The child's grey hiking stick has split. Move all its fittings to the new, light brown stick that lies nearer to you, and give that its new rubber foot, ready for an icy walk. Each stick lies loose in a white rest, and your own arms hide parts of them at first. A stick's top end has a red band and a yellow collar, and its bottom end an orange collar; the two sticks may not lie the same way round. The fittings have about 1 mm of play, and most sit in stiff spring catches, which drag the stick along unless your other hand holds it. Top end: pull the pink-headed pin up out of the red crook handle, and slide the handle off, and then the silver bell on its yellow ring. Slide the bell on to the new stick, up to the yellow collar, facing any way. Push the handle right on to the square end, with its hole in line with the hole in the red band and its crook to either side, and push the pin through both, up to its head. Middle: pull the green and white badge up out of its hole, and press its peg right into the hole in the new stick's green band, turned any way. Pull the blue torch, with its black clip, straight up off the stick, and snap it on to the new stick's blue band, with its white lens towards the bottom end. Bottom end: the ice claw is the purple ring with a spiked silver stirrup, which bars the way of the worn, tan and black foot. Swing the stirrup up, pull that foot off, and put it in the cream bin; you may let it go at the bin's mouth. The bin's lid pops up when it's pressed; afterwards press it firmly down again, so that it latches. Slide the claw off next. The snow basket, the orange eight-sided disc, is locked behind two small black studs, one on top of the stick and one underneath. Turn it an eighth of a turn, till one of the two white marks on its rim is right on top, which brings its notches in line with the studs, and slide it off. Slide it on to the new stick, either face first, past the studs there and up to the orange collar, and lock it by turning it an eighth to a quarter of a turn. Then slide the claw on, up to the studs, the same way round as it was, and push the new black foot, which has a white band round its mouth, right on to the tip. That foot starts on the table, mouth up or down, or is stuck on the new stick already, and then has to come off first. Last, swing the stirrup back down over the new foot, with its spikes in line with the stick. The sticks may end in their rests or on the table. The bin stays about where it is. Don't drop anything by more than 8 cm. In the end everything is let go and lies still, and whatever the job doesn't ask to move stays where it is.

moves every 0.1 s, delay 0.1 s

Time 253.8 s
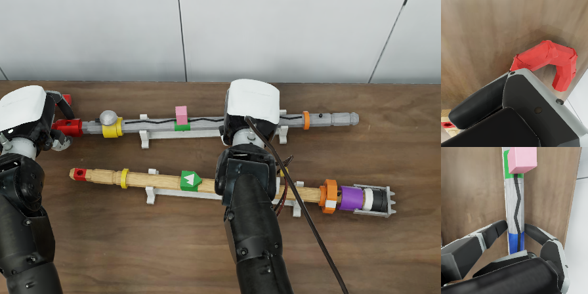C563 R504706366485598514500485599022e520671266 L432704362542590515497484599031e446682265

L491500499
L491500500
L489500500
L492500499
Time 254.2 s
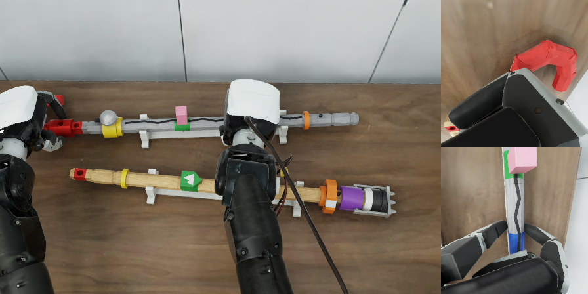C563 R504706366485598514500485599022e520671266 L429704362542590515497484599031e443682265

L493500500
L493499500
L491498500
L491498500
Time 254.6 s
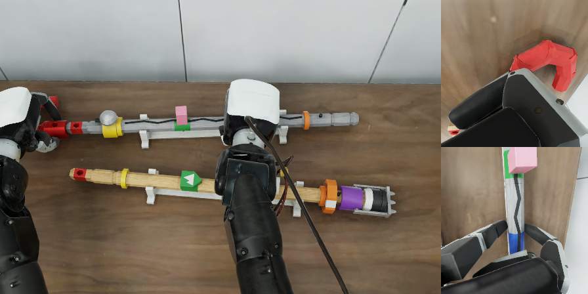C563 R504706366485598514500485599022e520671266 L427705362542590515497485599031e442681265

L495498500
L498499500
hold
hold
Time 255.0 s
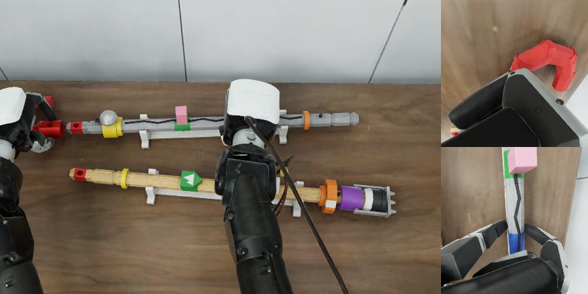C563 R504706366485598514500485599022e520671266 L426705362542590515497485599031e440682265

L490496492
L480492484
L480493487
L479498487
L483501487
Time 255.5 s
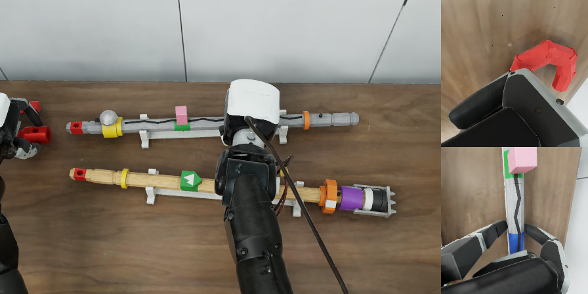C563 R504706366485598514500486599022e520671266 L420703357542589516497484599031e437683262

L484503486
L483501487e482504488
L487500490499500501490e483503490
L490505493
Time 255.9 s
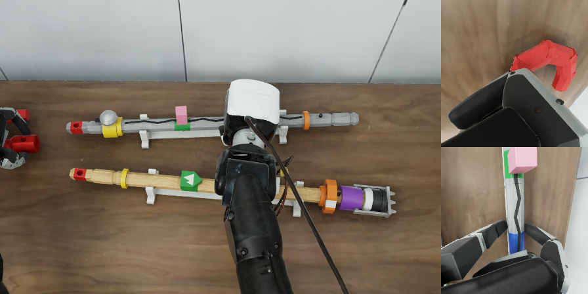C563 R504706366485598514500486599022e520671266 L414704353542589515497485599031e433684259

L495507497
L499507499
L499507499
L499505499
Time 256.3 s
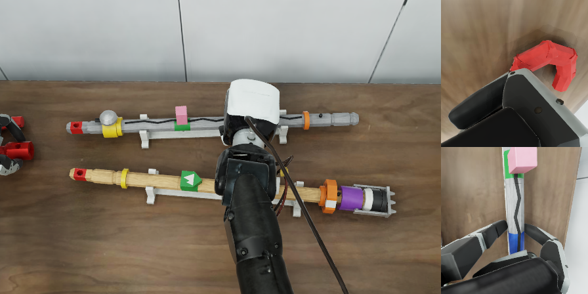C563 R504706366485598514500486599022e520671266 L413707352542590514497486599031e431685257

L499505500e493501495
L500504501e492501495
L498504500
L498502499
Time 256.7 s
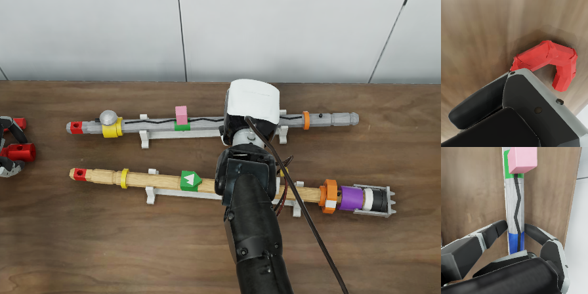C563 R504706366485598514500486599022e520671266 L413708352541590515498485599031e429685256

hold
hold
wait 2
L499501500500499500522
L499501500500499500522
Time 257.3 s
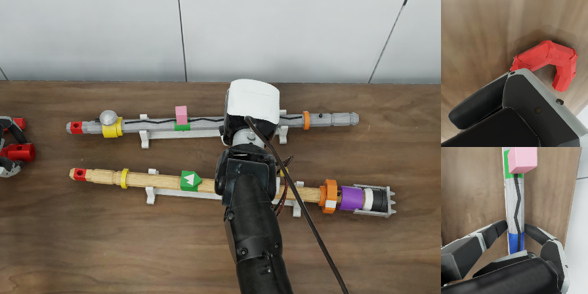C563 R504706366485598514500486599022e520671266 L413708352541590515497485599031e429685256

L500501500500500500517
L501500500500500500505
hold
hold
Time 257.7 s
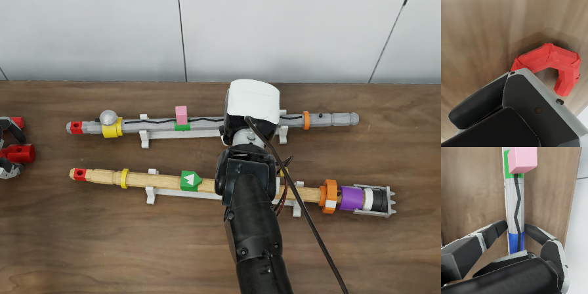C563 R504706366485598514500486599022e520671266 L413708352541590515497485599041e429685256

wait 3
L499493500
L499487500
L504477502501500500511
L510472504501500500511
L522474510502500501507
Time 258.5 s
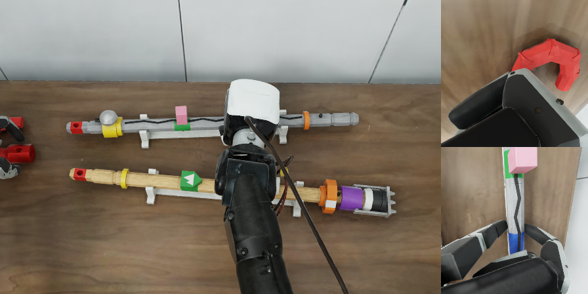C563 R504706366485598514500486599022e520671266 L413703351541590514496487599048e430685257

L534481513
L539489513
L539491513
L538491513501501501500e521498509
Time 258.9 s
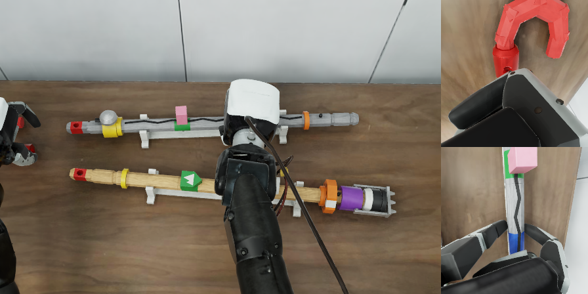C563 R504706366485598514500486599022e520671266 L424699354540591515495486599048e437685260

L541491513
L543491514
L542492514
L540491514501501501500
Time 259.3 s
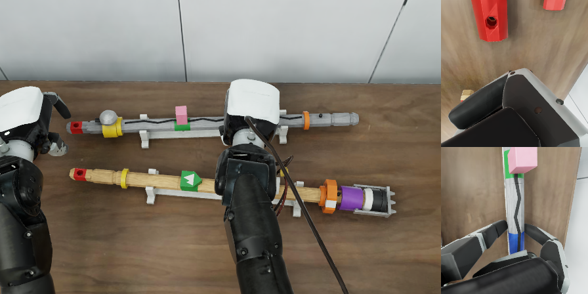C563 R504706366485598514500486599022e520671266 L438697358539591515496486599048e445684263

L526494509
L523499508e522496505
L519504507e523496504
L522505507
